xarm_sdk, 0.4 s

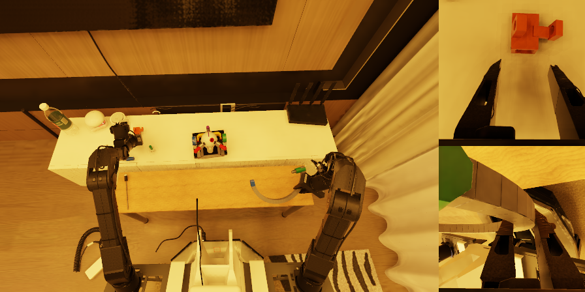R 262 -333 125, 1 45 -89, -43 -81 -41, 17. L 564 405 44, 71 9 -70, 13 -99 0, 42. Camera 34 -14 982, 45 0 -89, -1 -100 0
right.set_servo_cartesian([262.4, -332.8, 125.2, -155.5, 10.7, -23.2])
right.set_gripper_position(140)
left.set_servo_cartesian([564.2, 405.0, 43.6, 180.0, -45.4, 7.7])
left.set_gripper_position(355)

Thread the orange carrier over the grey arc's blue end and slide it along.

right.set_servo_cartesian([274.7, -320.3, 131.1, -156.2, -2.2, -10.3])
right.set_gripper_position(0)
left.set_servo_cartesian([564.1, 405.0, 43.3, 180.0, -45.3, 7.7])
